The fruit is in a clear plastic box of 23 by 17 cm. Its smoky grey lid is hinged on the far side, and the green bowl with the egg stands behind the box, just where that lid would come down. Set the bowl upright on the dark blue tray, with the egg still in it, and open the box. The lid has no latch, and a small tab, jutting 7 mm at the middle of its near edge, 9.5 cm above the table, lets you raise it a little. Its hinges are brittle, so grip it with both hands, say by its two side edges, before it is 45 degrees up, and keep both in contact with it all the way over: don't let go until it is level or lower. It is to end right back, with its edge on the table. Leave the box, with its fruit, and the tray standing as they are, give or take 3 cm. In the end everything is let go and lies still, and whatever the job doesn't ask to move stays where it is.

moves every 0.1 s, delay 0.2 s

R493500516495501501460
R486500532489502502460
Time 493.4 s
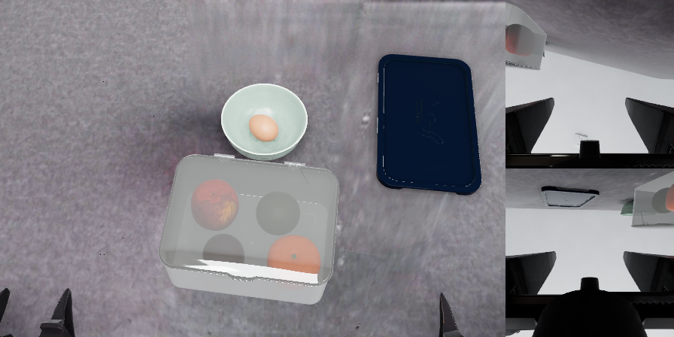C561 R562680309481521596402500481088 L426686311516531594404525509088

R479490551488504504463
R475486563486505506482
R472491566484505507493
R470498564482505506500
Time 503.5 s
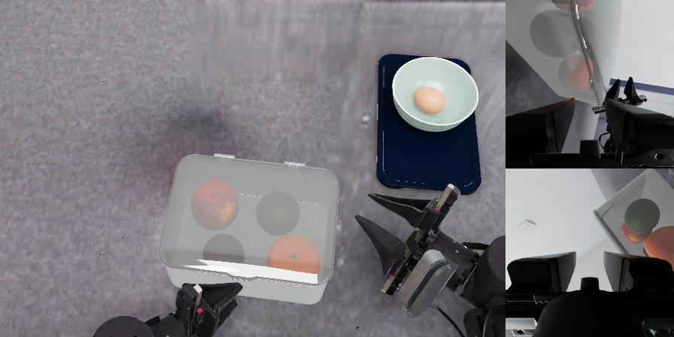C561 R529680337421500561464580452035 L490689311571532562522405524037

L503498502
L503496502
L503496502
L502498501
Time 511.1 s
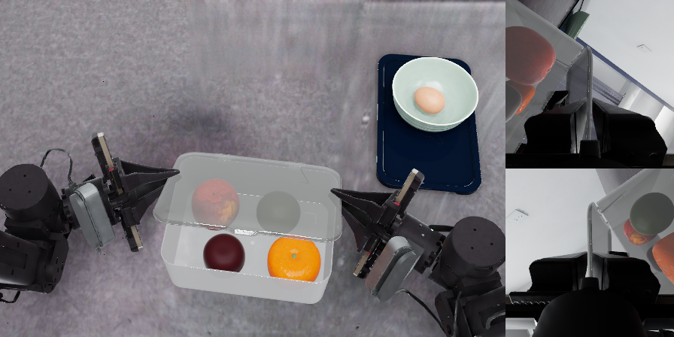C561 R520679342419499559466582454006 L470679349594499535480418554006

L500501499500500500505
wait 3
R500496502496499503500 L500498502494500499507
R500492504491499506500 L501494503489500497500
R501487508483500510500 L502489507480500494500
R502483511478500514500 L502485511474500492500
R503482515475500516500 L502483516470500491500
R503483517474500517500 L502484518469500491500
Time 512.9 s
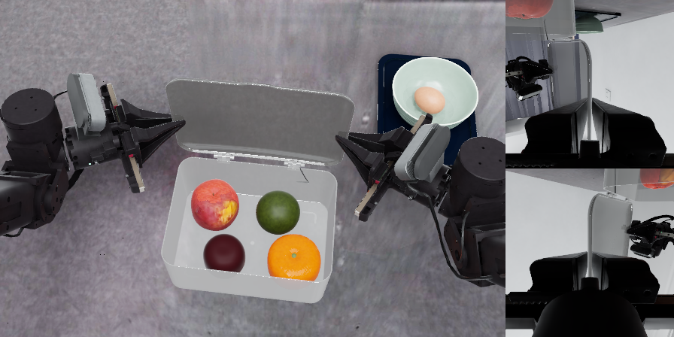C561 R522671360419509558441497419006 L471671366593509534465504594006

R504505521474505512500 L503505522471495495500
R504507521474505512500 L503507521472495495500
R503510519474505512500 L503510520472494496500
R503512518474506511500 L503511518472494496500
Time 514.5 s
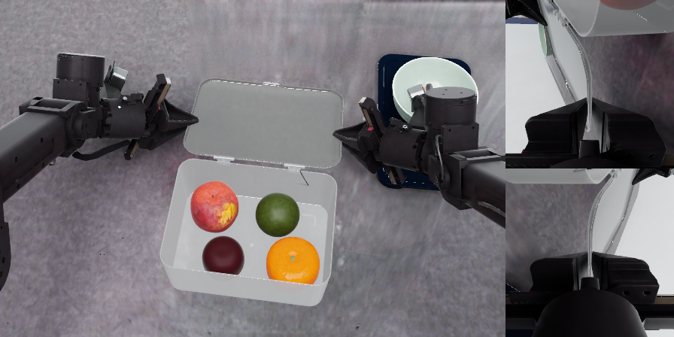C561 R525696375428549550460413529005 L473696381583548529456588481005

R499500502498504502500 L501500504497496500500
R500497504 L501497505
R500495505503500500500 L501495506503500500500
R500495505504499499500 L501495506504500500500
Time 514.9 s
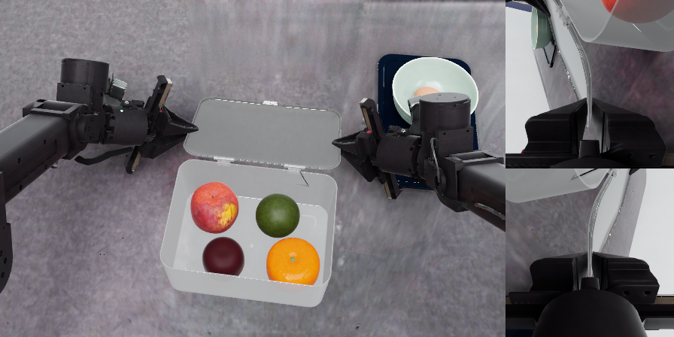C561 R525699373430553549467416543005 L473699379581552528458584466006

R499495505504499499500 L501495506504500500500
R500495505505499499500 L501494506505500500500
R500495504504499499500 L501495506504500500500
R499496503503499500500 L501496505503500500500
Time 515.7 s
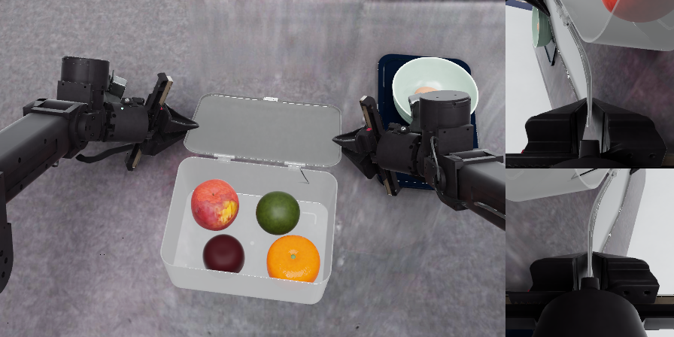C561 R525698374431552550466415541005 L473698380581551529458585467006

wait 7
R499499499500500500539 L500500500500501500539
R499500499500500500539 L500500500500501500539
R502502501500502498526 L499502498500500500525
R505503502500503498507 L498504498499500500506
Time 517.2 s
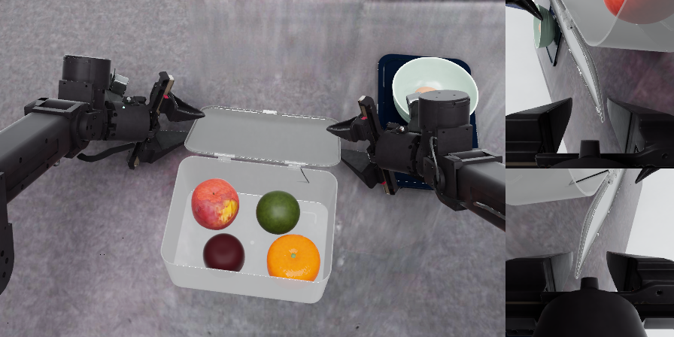C561 R524697374429551549466415540044 L473697380581551529458585468043

R519491497 L481491501
R520475489 L477474495
R516462480 L478458488
R509455477 L484448483
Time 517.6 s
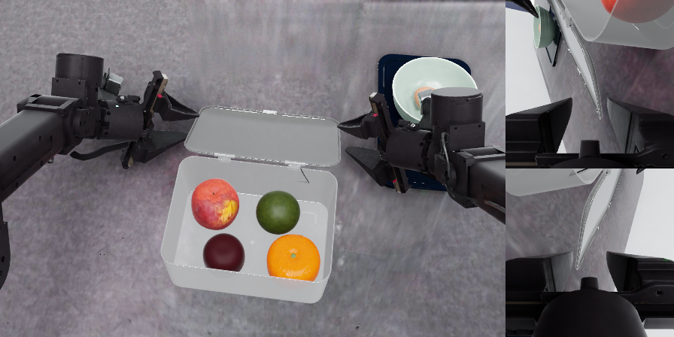C561 R529695374431552550466415541044 L470696380581551528458584467043

R508457478 L487451481
R504478485 L493474486
R500494493 L497490494
R499503497 L499498498
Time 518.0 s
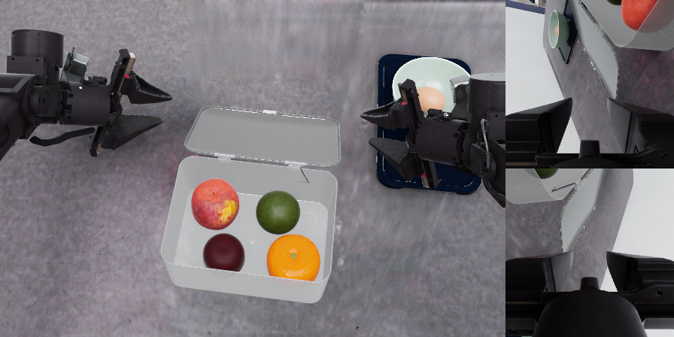C561 R534678367431551551466415539044 L463679376581551529458585468043

R499502498 L499497499
R498502498 L499497500
R499502498 L499497500
R499502499 L500497500
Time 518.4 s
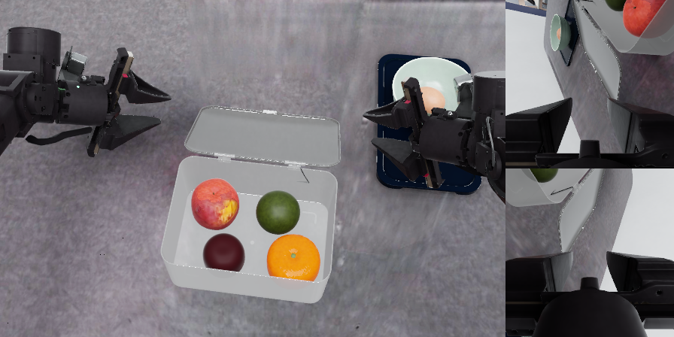C561 R534677366431552550466415540044 L463678374581551528458585468043

L500497500
L500498500
hold
hold
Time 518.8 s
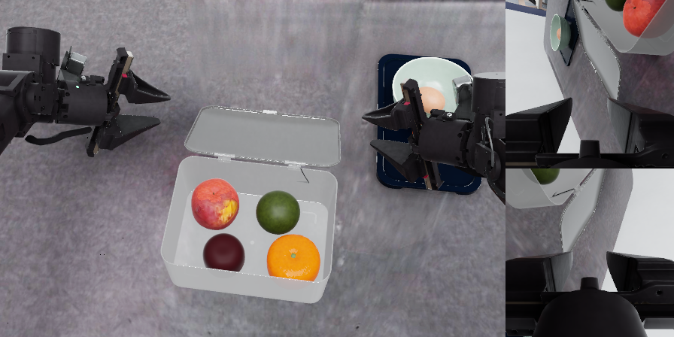C561 R534678366430552549466415540044 L463678374581551528458585468043

hold
hold
hold
hold
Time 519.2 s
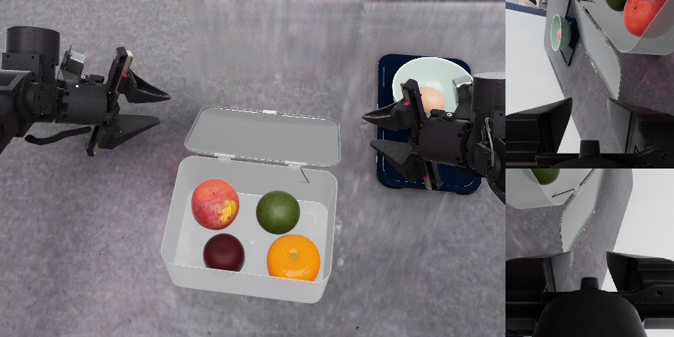C561 R534678366430552549466415540044 L463678374581551528458585468043

hold
hold
hold
hold
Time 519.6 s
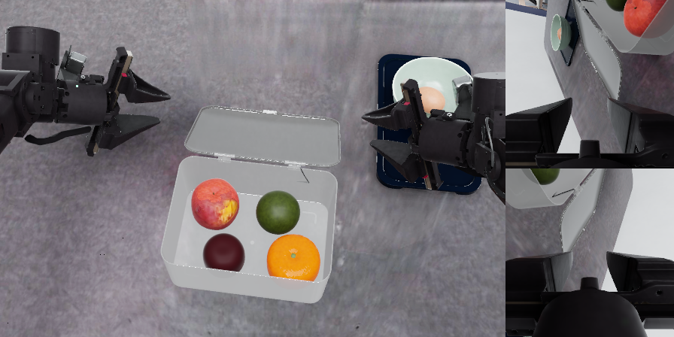C561 R534678366430552549466415540044 L463678374581551528458585468043

hold
hold
hold
hold
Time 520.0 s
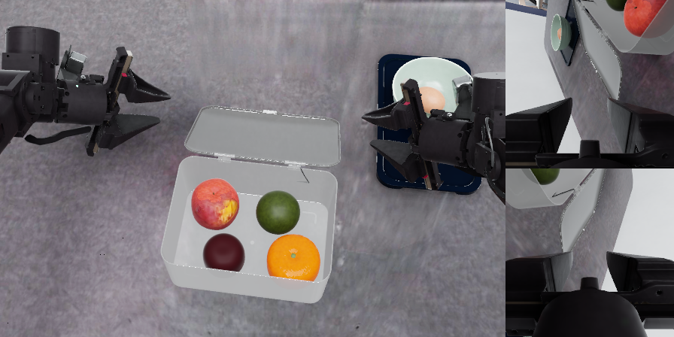C561 R534678366430552549466415540044 L463678374581551528458585468043

done
